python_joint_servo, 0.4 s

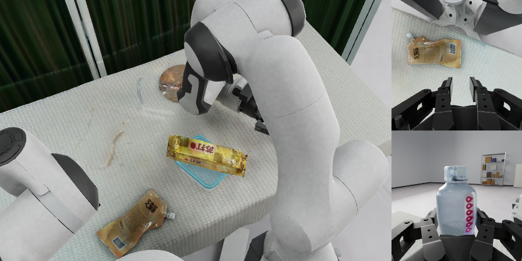R joints 12 43 -16 -119 -28 78 118, 261 -426 103, -89 -46 0, -46 89 -2, 51. L joints 21 -66 -42 -175 -47 111 136, 245 176 194, 3 -9 -100, -31 95 -9, 27. Camera -141 101 981, 49 -26 -83, -48 -88 0
right.servo_j([0.204, 0.751, -0.285, -2.082, -0.487, 1.365, 2.052])
right.gripper.move(0.051)
left.servo_j([0.362, -1.144, -0.741, -3.061, -0.813, 1.938, 2.376])
left.gripper.move(0.027)

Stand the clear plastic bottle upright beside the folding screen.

right.servo_j([0.201, 0.758, -0.285, -2.077, -0.473, 1.367, 2.032])
right.gripper.move(0.011)
